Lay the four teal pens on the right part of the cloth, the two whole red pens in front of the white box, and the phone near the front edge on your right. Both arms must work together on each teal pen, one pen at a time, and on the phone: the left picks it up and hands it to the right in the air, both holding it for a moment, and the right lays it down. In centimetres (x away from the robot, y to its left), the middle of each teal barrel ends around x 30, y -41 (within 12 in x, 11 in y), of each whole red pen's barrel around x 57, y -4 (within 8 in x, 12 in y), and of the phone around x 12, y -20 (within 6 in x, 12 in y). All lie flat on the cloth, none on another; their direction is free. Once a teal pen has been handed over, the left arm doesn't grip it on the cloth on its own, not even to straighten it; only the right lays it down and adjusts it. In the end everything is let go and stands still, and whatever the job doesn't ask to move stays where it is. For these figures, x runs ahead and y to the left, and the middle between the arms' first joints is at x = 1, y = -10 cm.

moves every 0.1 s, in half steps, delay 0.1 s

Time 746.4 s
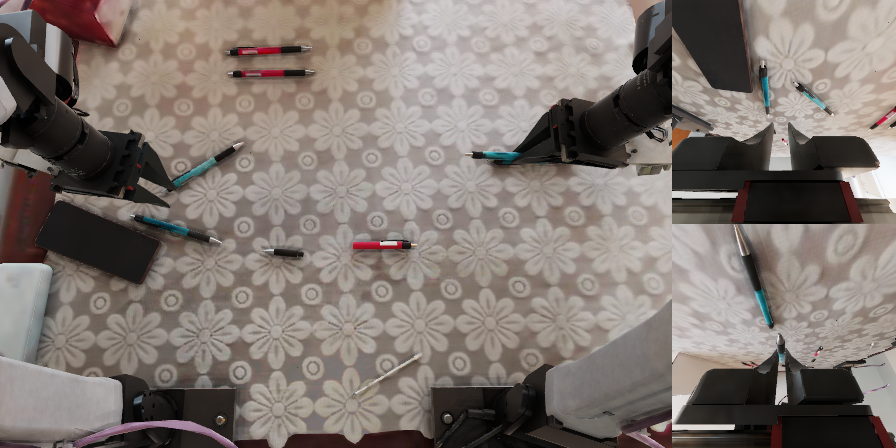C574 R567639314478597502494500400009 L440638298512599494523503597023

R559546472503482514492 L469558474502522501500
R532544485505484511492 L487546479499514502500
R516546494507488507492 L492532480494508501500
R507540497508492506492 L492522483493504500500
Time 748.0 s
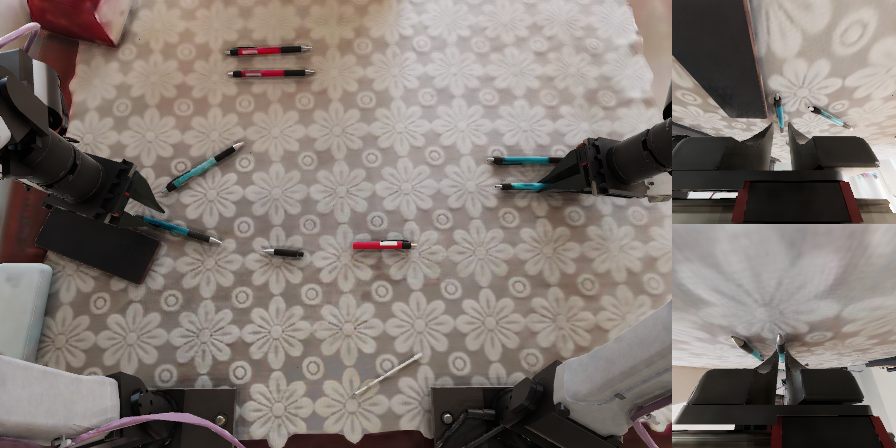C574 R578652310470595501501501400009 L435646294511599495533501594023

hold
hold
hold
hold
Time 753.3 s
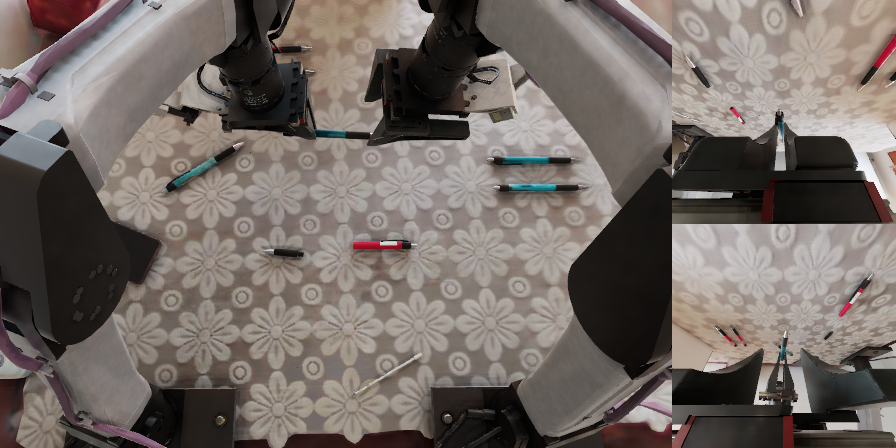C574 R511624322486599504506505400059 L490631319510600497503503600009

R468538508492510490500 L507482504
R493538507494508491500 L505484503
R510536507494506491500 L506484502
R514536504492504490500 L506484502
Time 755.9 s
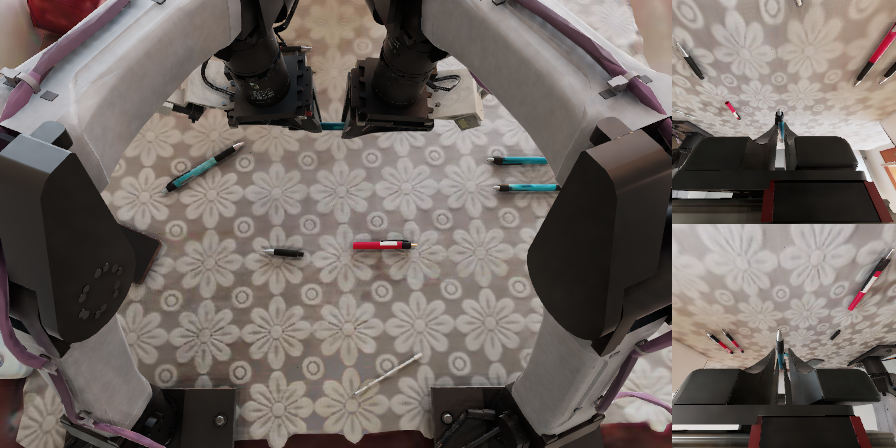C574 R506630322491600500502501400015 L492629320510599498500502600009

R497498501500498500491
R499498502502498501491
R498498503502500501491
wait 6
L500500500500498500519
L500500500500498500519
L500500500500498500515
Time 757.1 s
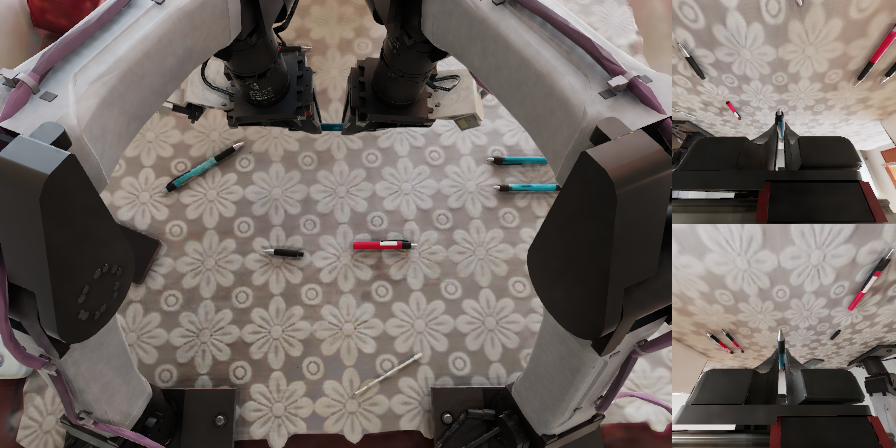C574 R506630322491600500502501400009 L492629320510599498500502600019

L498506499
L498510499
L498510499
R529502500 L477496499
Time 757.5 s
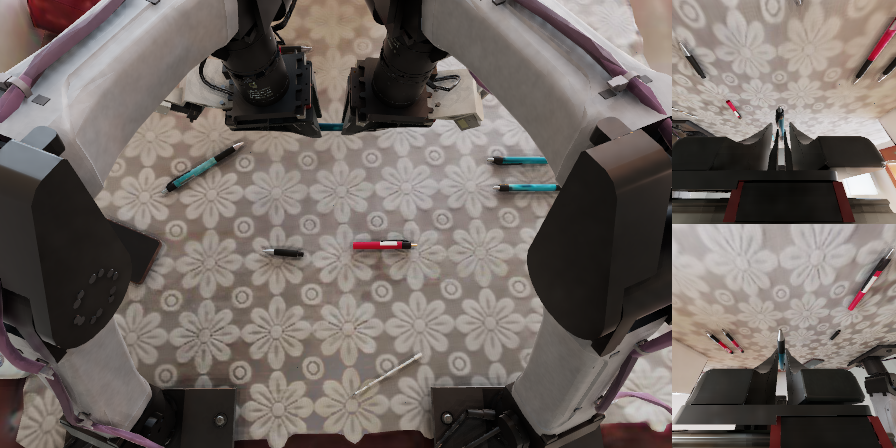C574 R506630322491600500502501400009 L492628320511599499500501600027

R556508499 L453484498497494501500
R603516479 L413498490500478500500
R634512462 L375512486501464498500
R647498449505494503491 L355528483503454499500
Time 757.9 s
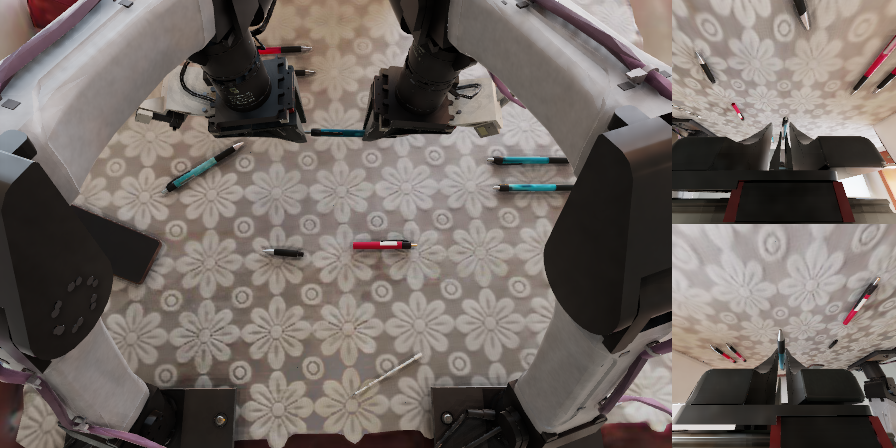C574 R516635321492600497499497400009 L484629317511599497493503600027

R646492446509492504491 L355536480500448500500
R644500439508488503491 L359540478499446502500
R640506437506488502491 L360540479499446502500
R640510437506486502491 L381540483500454500500
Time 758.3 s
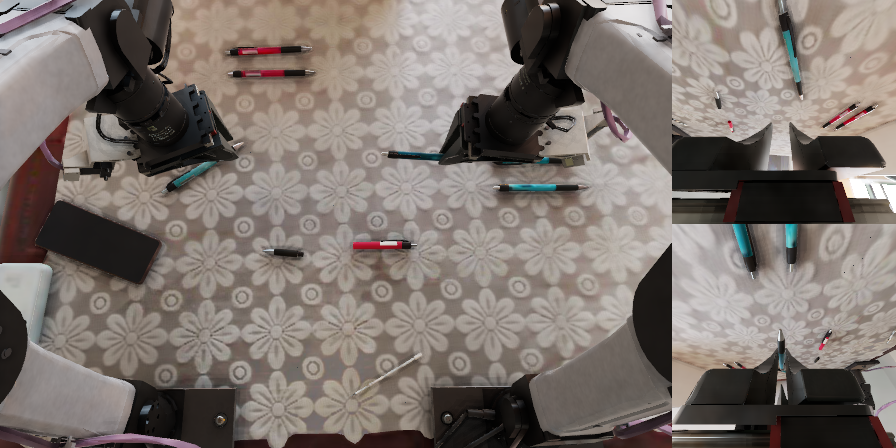C574 R542637313491600498496498400009 L460635313511599501466503594027

R640510437506486502491 L402542485500462500500
R639510439506484502491 L441548492500476500500
R636512439506484502491 L467554495500486500500
R609520448507482500491 L487538498499494502500
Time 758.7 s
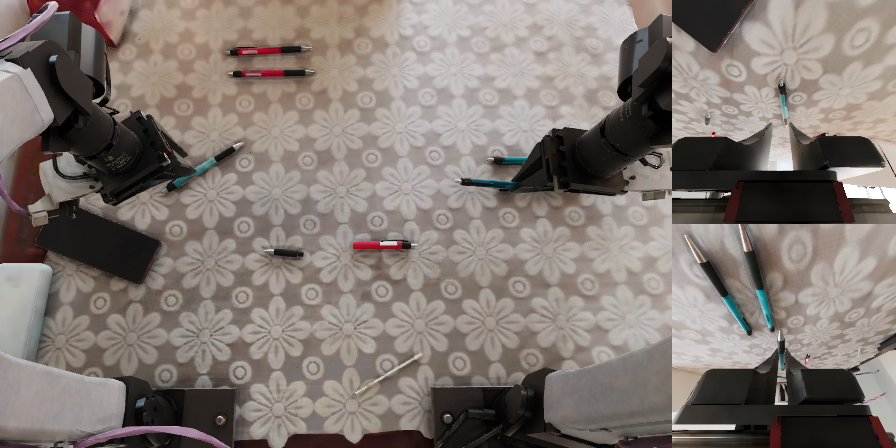C574 R567640304489599498494497400009 L446642310511599504448502586027

R583532454506482499491 L491524496
R548548464503484499491 L490514501
R524560471499486502491 L490514501
R508556474495490504491 L490514501
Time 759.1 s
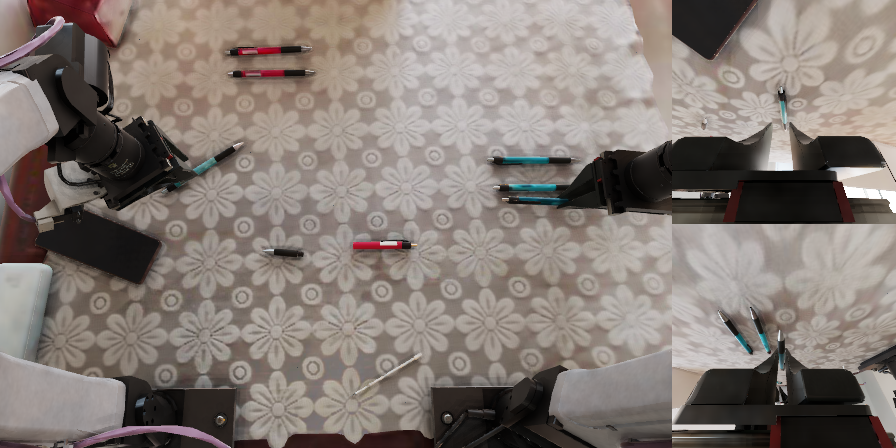C574 R581644300490599503499503400009 L446644310511599505448501585027

R498546477493494503491 L490514501
R498528482 L491512499
R497516483 L496508499
R497510486 L497502501
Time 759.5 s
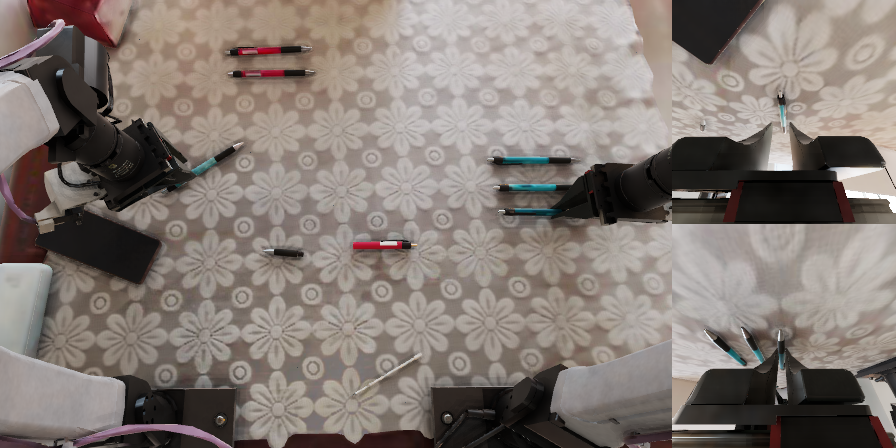C574 R582650299489599501501502400009 L445646310511599504447503585027

R497510486
R497510486
R499506487
R502502494
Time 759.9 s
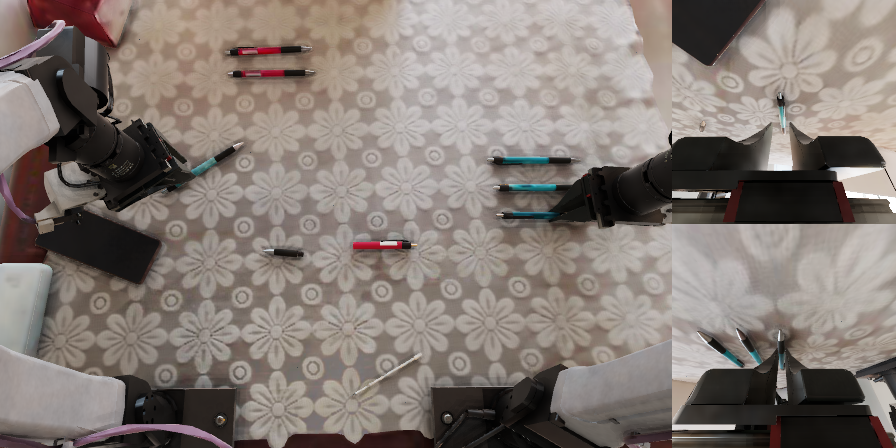C574 R581651298488599500502501400009 L444646310510599503446503584027

hold
hold
hold
hold
R501500498501500498525 L498504496
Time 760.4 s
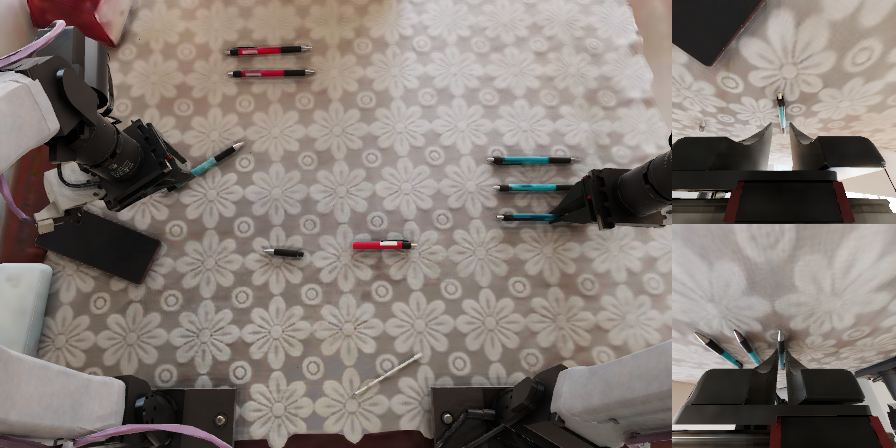C574 R582651298488599500502500400009 L444646310510599503446503584027

R501500498500500500525 L497508491501502498500
R500498500500500500519 L497516491
R499498504 L499522490
R504484512 L502524494
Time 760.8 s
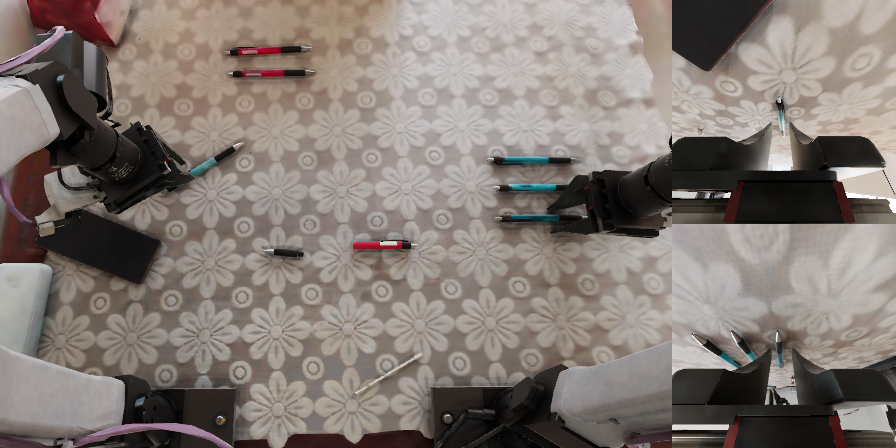C574 R582652297488599500502500400033 L444647310510599504446502584027

R506472521 L503526495
R508458524 L503522495
R510448528507500497500 L504518498
R506446523507500497500 L504510498
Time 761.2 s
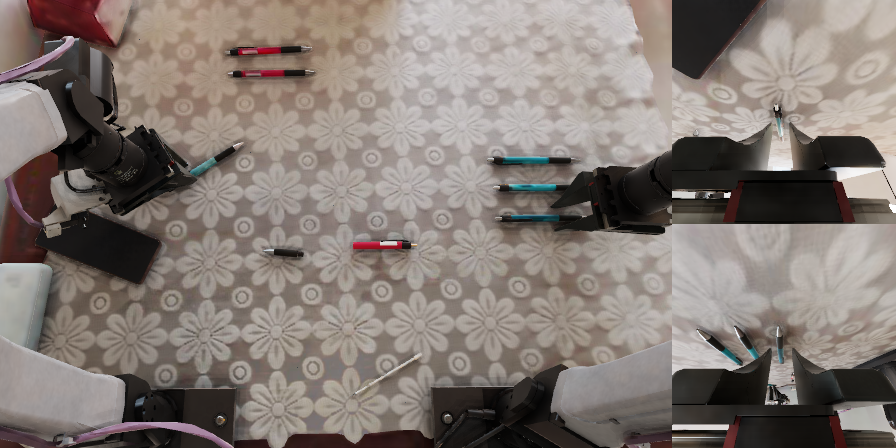C574 R582649297488599498502498400033 L443650311510599504446502584027

R506442523507500497500 L503506495
R508450524509500497500 L503504495
R509460526512500493500 L505502496
R504468522511500495500 L503502495
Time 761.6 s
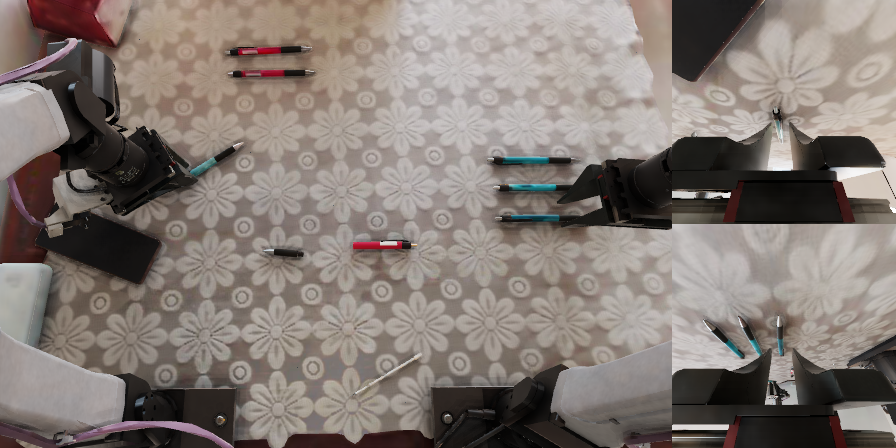C574 R582645297487599496502497400033 L443651311510599504446502584027

R506468521511500495500 L503502495
R506468521511500495500 L503502495
R506468521511500495500 L503502495
R505474518509500497500
R501486513
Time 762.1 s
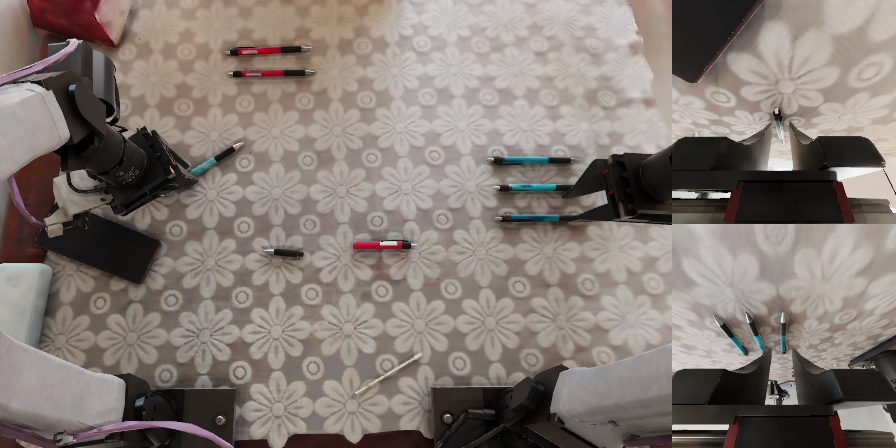C574 R583642299489599499502500400033 L443651310510599504447502585027

R497496505
R496500502
R496500502
R496500502
R496500502
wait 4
R480496508 L501502498499500502473
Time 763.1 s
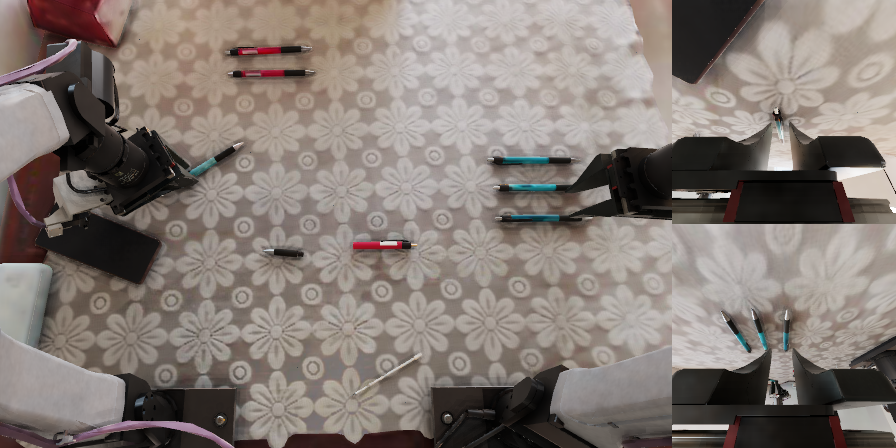C574 R583641300489599501502501400033 L443651310510599504447502585027

R461492515 L501500498499500502473
R436484524500502500506 L501500498499500502489
R425478529501504498506 L500500500499500502492
R420474533503506499507 L499500502499500502492
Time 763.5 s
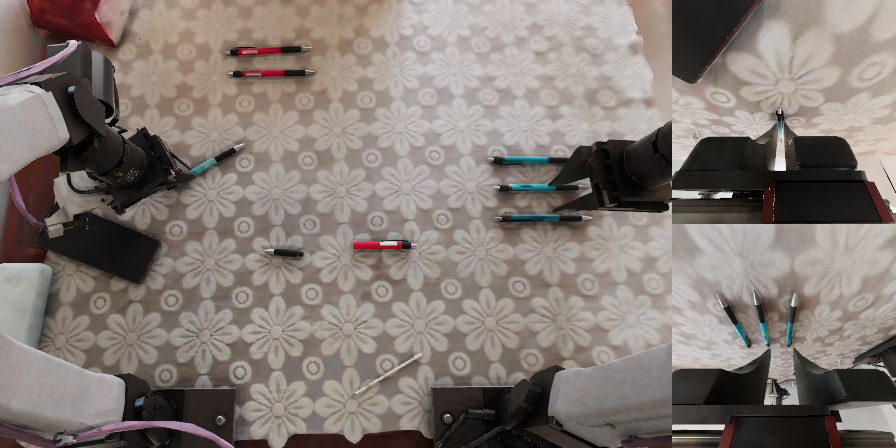C574 R576640302489599500505500400036 L444651310511599504447502585009

R419476535503508499500 L499500502499500502492
R419476535500508500506 L498478518
R419478535500508500505 L498456532
R418478537500510500506 L508436542
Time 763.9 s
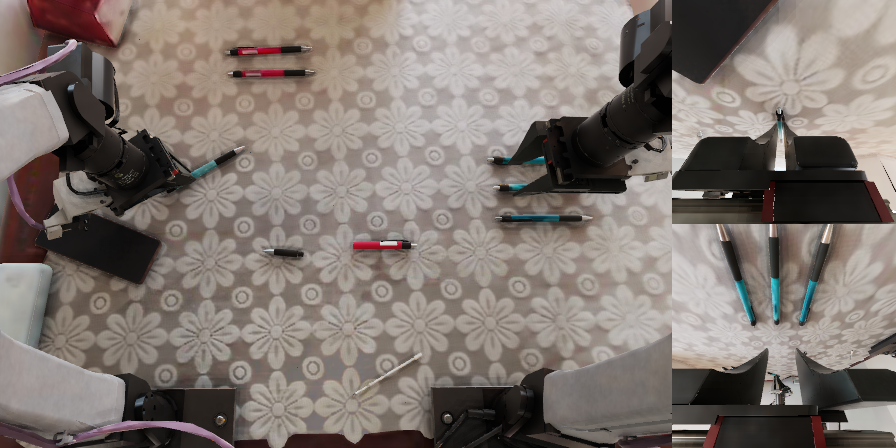C574 R561636308489599500506501400044 L444651309511599500447506585009

R419482535500510500500 L518422548513500502492
R418486532497510501506 L553418540513508502492
R420492533496510499500 L577410539513516502492
R418498532493510500506 L608410548517530499492
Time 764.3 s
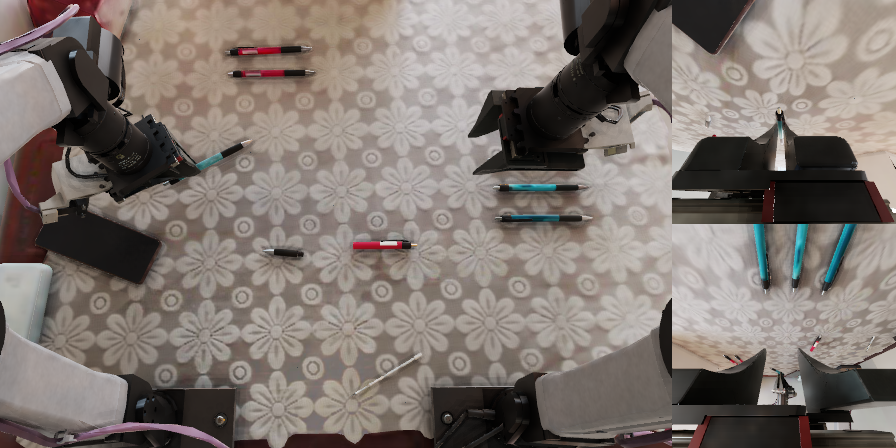C574 R546630314490599504506504400051 L449644310511599496451509587009

R418504532491508499500 L623420550520538499492
R418506529491508499506 L631436544516544498492
R419508528494508498500 L634452537511546498492
R419514521494508498500 L626466534508546498492
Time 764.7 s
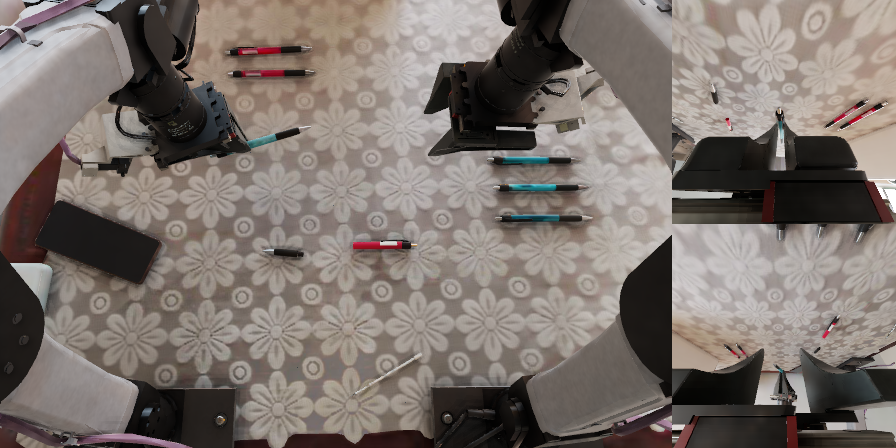C574 R531626320489599504505504400058 L470634315510599498472505596008

R420520516492508497500 L619466531507544497492
R418526511491508499500 L594468529509536497492
R418530508492508497500 L573470527509528497492
R426530506492508497500 L542476521508516496492
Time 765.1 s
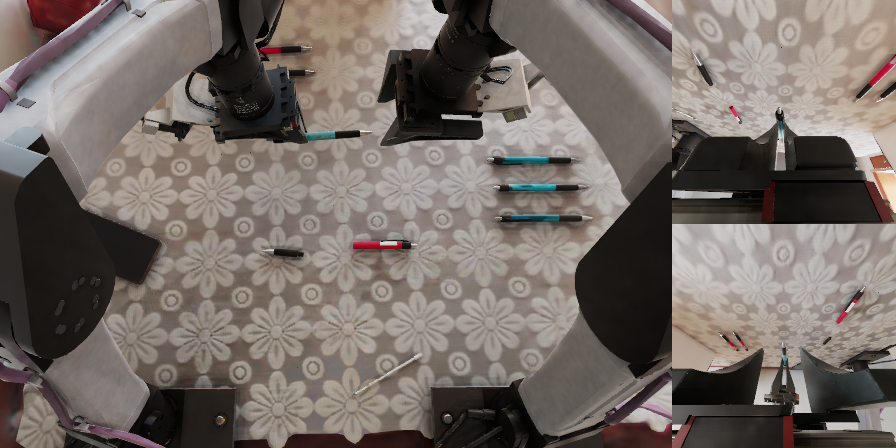C574 R516625322488599504505505400059 L488632317509599496494505600009

R433530503492508497500 L522480522508508496492
R463530504492508497500 L512482518507504497492
R488528504492506494500 L511482519507504497492
R505528503492506494500 L509482518507504497492
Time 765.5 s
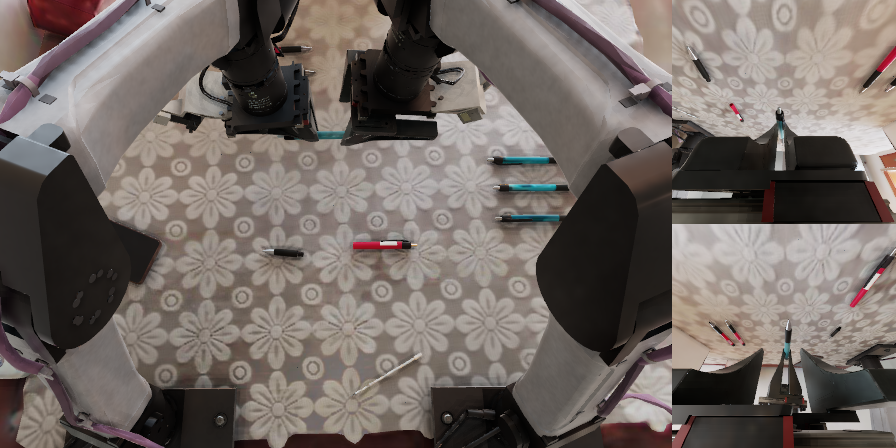C574 R505626323488599504504504400059 L490631317509599495498505600008

R505526503493504496500 L509484518507502497492
R506528502493502496500 L508486513505502496492
R506528502493502496500 L504492508
R506524502495500497500 L505496503
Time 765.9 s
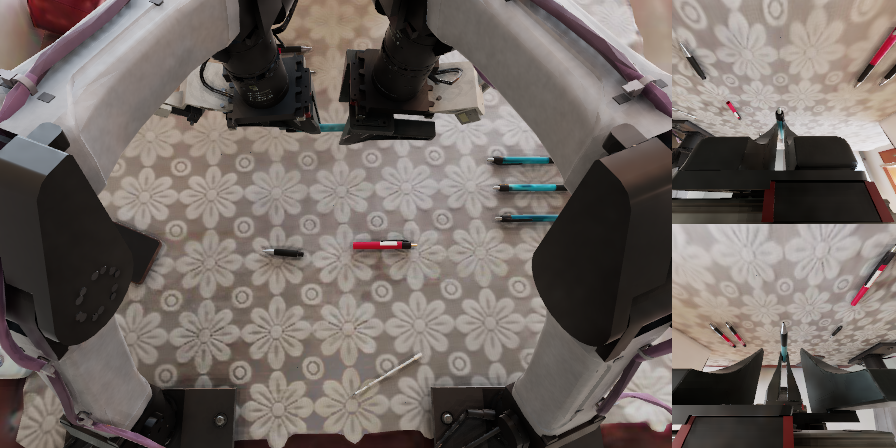C574 R505627323488599503502503400059 L491629319510599498499502600008

R506514502
R504506501
R506504499
R503504499
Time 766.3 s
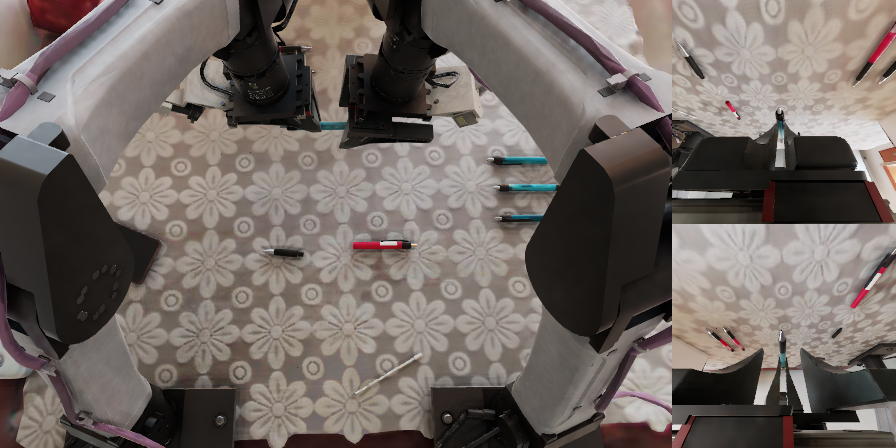C574 R505629323489599501502501400059 L491629320511599498500502600008

R504504498
R502504497
R502504497
R502504497
R502504497
R502504497
R502504497
R502504497
R502504497498500499460
R501502498498500499460
R501502498498500499460
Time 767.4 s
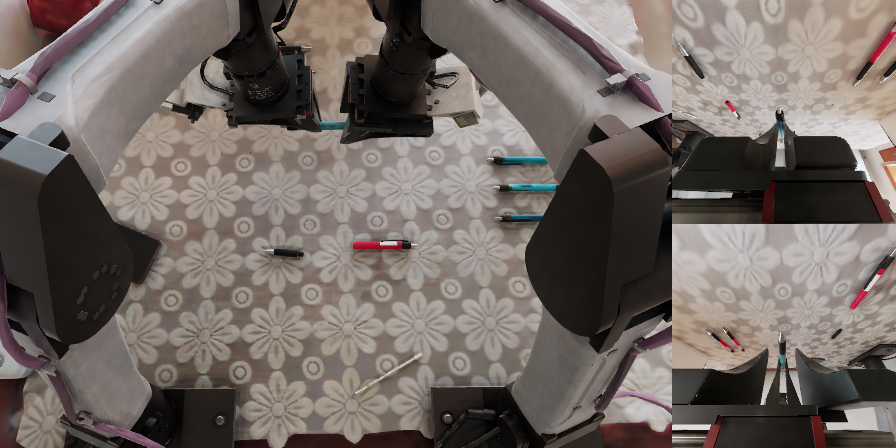C574 R505629323490599501502501400031 L492629320511599498500502600008

R500500500500500500479
R499500502500500500490
R500502500500500500491
R500500500500500500491
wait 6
L498500499500500500522
L498500499500500500522
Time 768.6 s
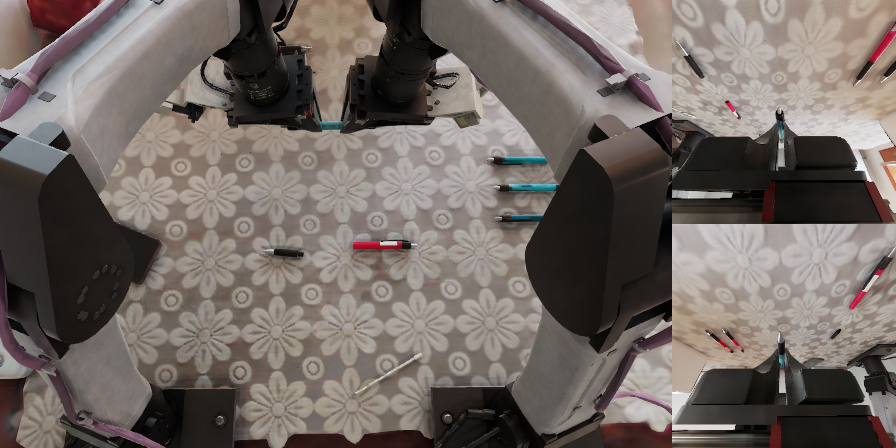C574 R505629322490599500502500400009 L492629320511599498500502600010

L498500499500500500517
hold
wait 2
R524504499 L474488495501500503500
R552508498 L450476493500502507500
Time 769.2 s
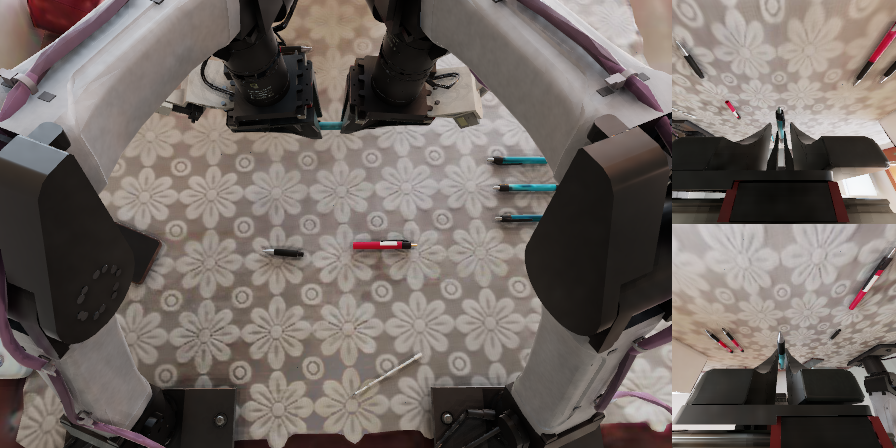C574 R505630322490600500502500400009 L492629320511599498500502600029

R591510479 L411484467502510523512
R615500464506500502491 L375488453506516538512
R625486446509498504491 L351496435511524553516
R625478446514494504491 L341502428512528561510
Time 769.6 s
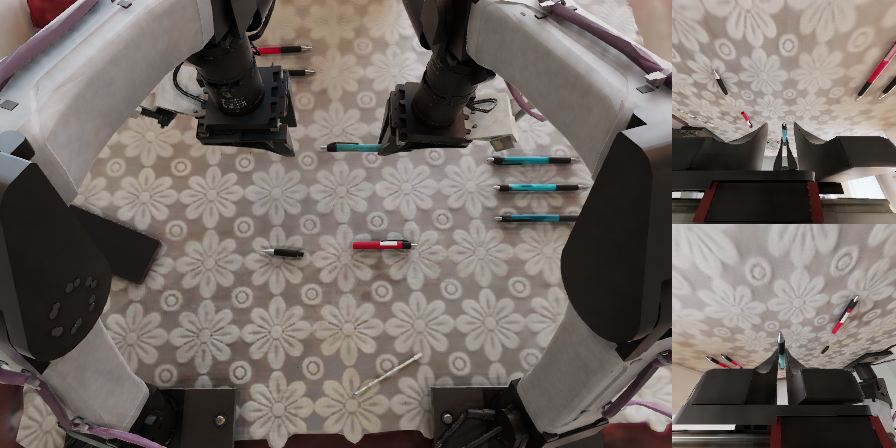C574 R521637317492600494499494400009 L480629313501600495504505600043

R624484441514492504491 L335510426514528565516
R625492439512490503491 L330512430516528566511
R624496436511490502491 L329510429515528568516
R623496438511488502491 L327508428516528570510
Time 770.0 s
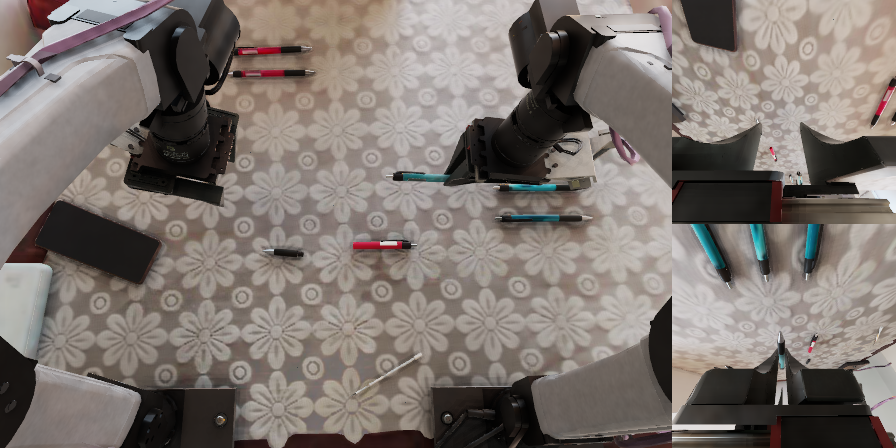C574 R543638305490599496497495400009 L458631301473596502517503599063

R623498438512486501491 L328506426516528570516
R625500439512486501491 L329504425516528570511
R622504439513486499491 L348508432513524564512
R619506440511484498491 L368514438504520558506
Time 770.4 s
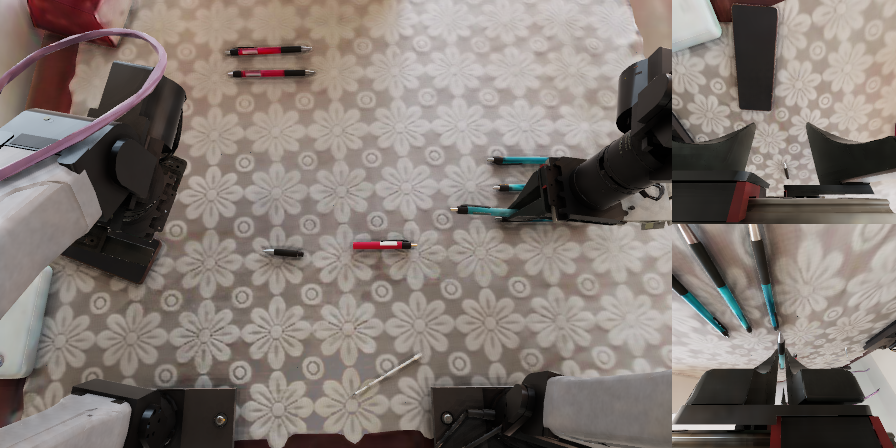C574 R565641294488599496495495400009 L435634291449584519529496596082

R593514454512484496491 L403530457497514544500
R572524468511484495491 L431542471492508531500
R540534479507484497491 L455530477489506519500
R524544485503488499491 L469514477490502515500
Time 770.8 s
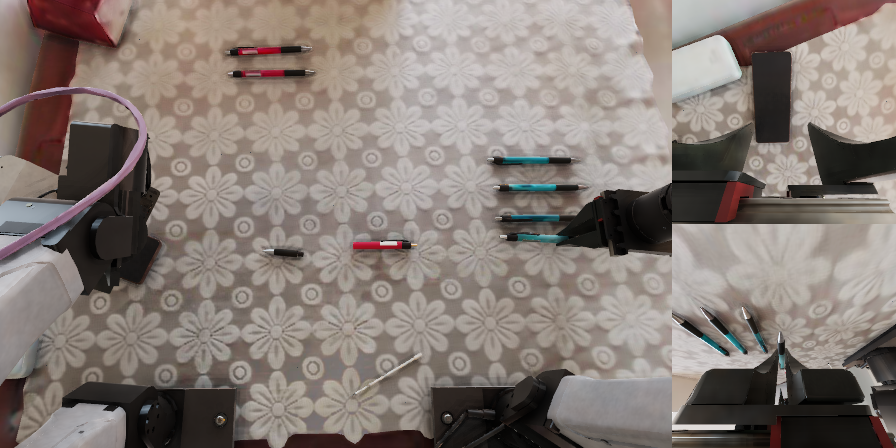C574 R580644287489599500498500400009 L422639287438573527536497593086

R509542489502492501491 L479506481492500512500
R504532493 L481504485495498511500
R502514497 L481504485496498509500
R502504501 L483504486496496509500
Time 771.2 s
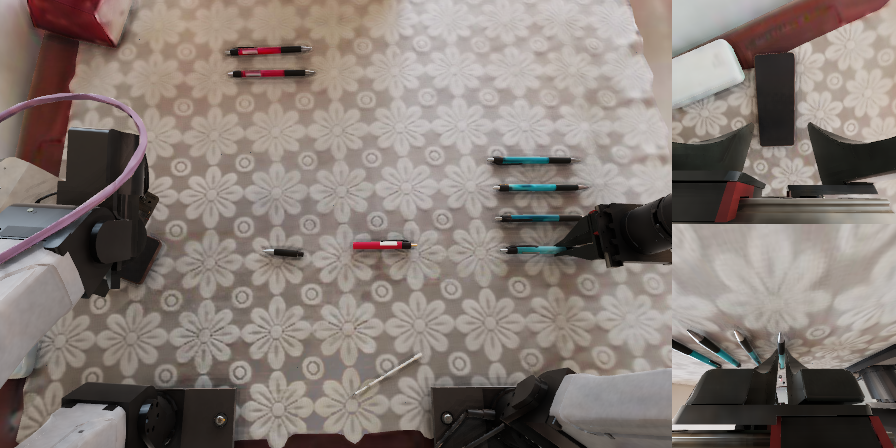C574 R582651285488599499502500400009 L421640286437573526538500592086

R503500502 L485502490497496508500
R503500502 L489498495499498504500
R503500502 L493500496
R503500502
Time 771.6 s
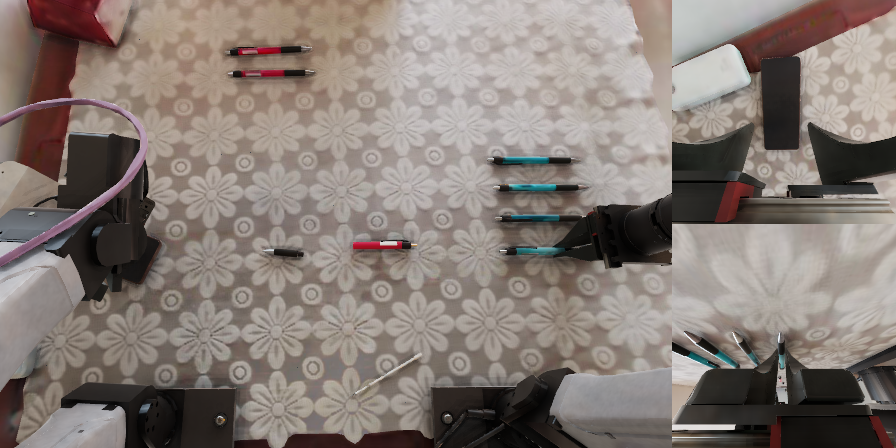C574 R582652285488599499502500400009 L419640284434571524537503593086

hold
hold
hold
hold
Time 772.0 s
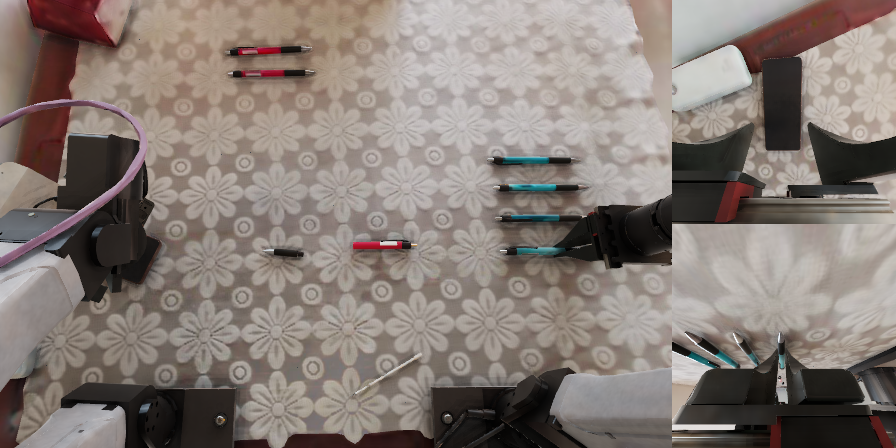C574 R582652285488599500502500400009 L419640284434571524537503593086

hold
R502498501501500498525 L502514501
R502498501501500498525 L503528502
R502498501501500498520 L502534497
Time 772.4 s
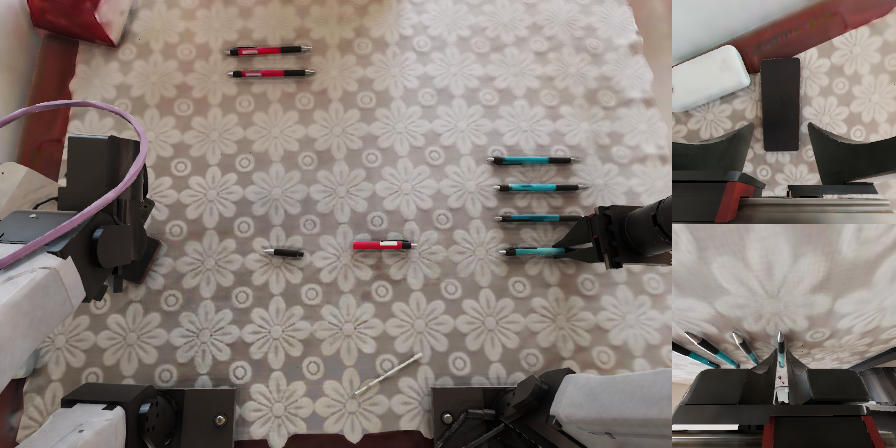C574 R582652285488599500502501400023 L419641285434570525537501593086

L503534492
R503484509 L502528494
R508472517 L502528497
R509458518 L502520497
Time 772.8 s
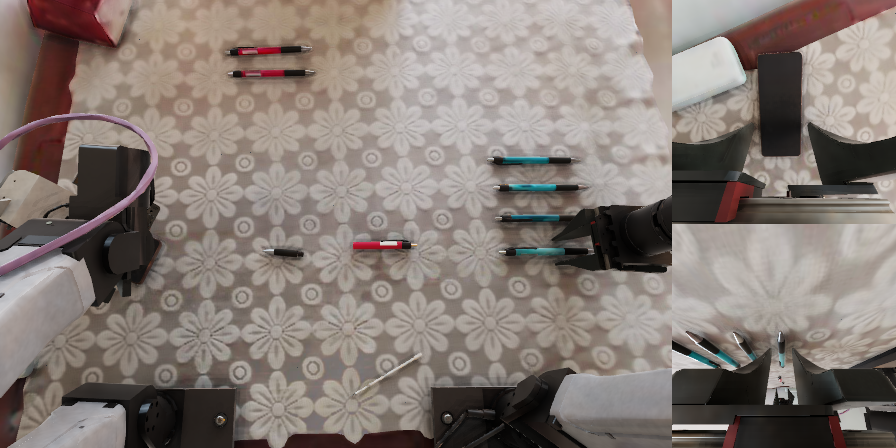C574 R582651285487599500502500400033 L419645285434570526537501593086

R513446523 L503514495
R512442522505500496500 L502508497
R512440522506500494500 L502506497
R512452525509500494500 L502506497
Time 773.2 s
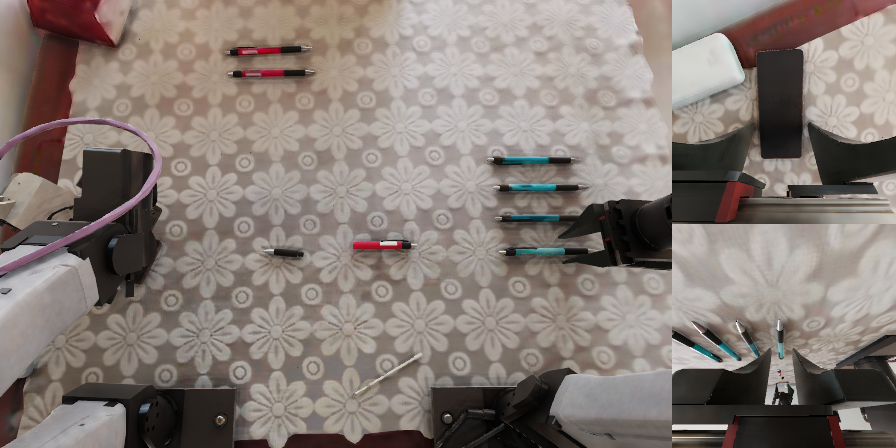C574 R582646285486599497502498400033 L419647285434570525537502593086

R512466522509502494500 L502506497
R508474517507502497500 L502506497
R506476516505502496500 L503504499
R505476518505500496500
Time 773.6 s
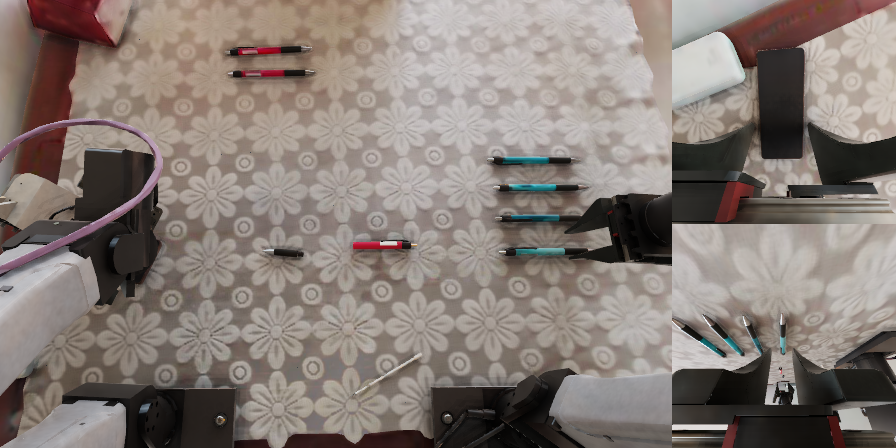C574 R583644286487599498502499400033 L419647284434571524537503593086

R507476519507500497500
R506482516507500497500
R502488508
R498494503
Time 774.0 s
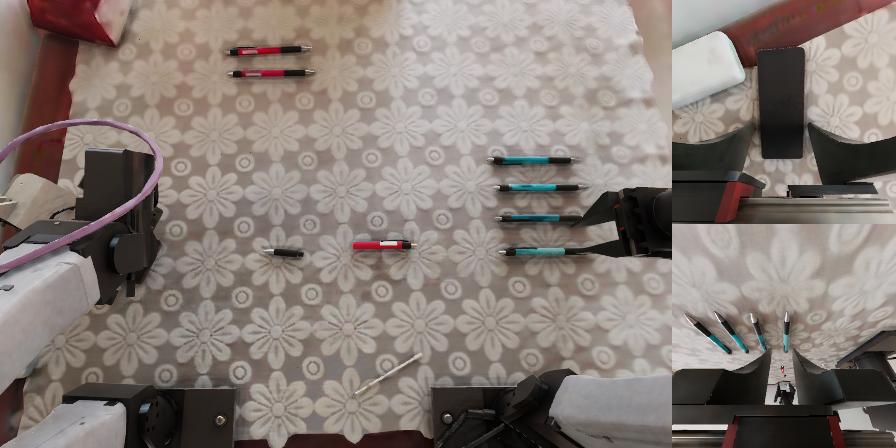C574 R584642288489599501502501400033 L419647284434571524537503593086

R498496503
R498498503
hold
hold
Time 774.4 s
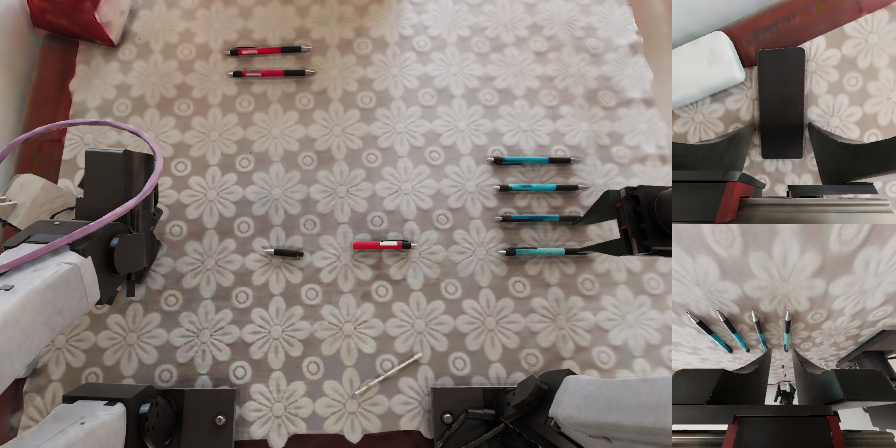C574 R584641288489599501502501400033 L419647284434571524537503593086

hold
L500500500500500500460
L500500500500500500460
L501500498499500502460
L501500498499500502460
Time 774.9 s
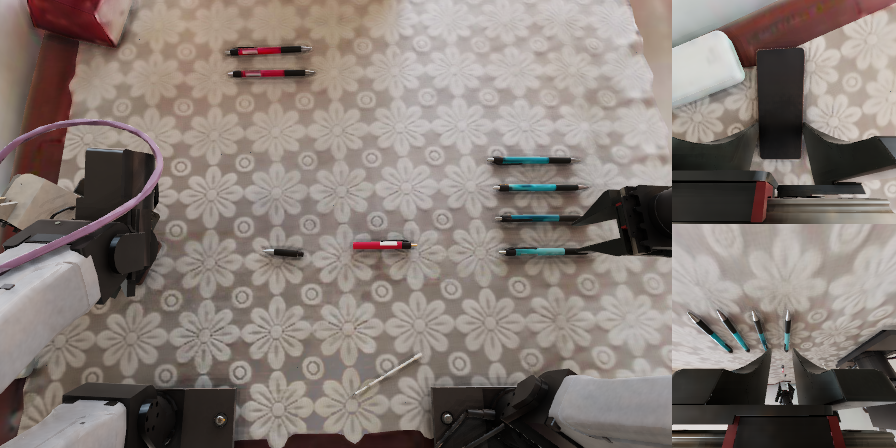C574 R584641288489599501502501400033 L419647284434571524536502593070

L500498500499500502460
L500498500
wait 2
L502480501
L502462501
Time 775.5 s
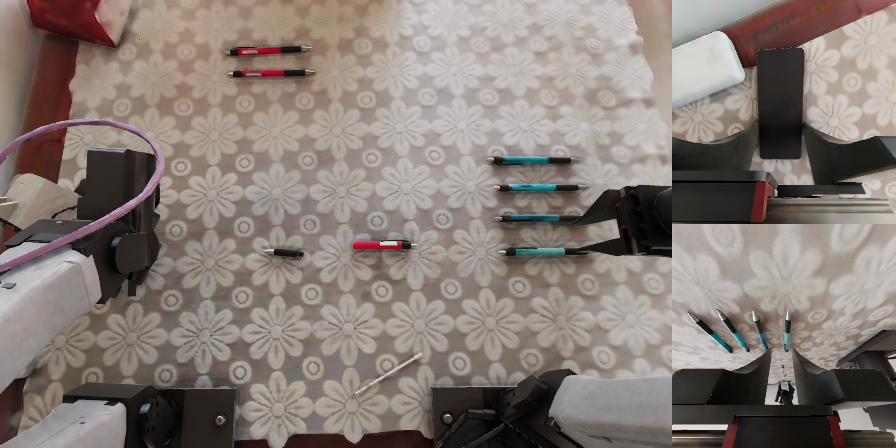C574 R584641288489599501502501400033 L419647284433570524536503593070

R484494509500496500500 L513434502
R471488519500492500500 L525408509513500499490
R451476534500488500510 L558392536524522497490
R440470544500486500510 L581392552528542497490
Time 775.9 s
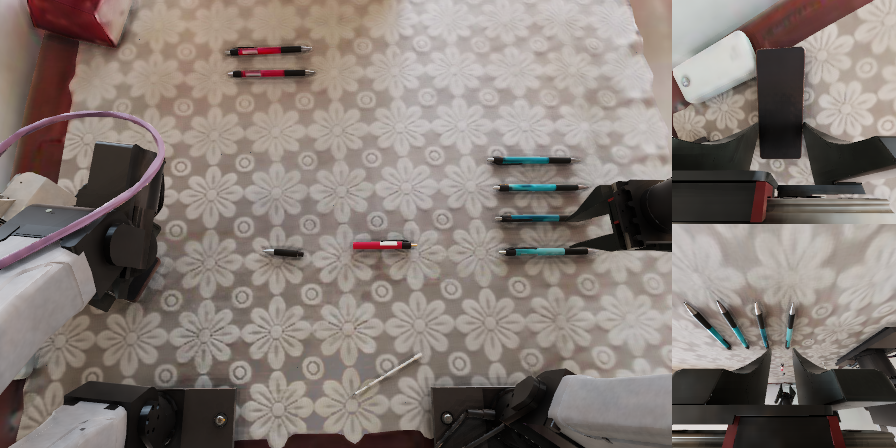C574 R580640290489599500506501400035 L422641279434573518540514591070

R433466549502486501511 L595420556524564497490
R433468549501486503506 L594444553518576495490
R433472547498488503509 L593462548511586498490
R432478548496488502507 L593470540506592502490
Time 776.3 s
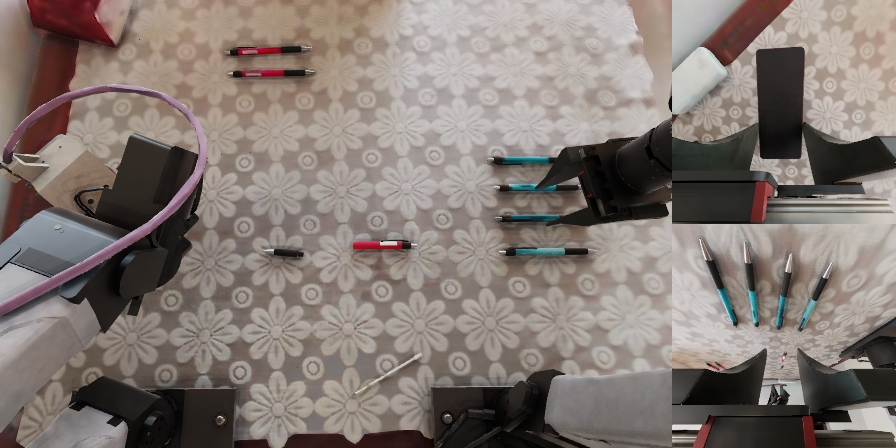C574 R569632298489599501518503402049 L438631288448572546568502573070

R431484546495488504510 L593480530501596506490
R431486546492488504507 L592488525497598508490
R433486547492486504509 L594488524497600508490
R432486548493486503506 L599486525498602506490
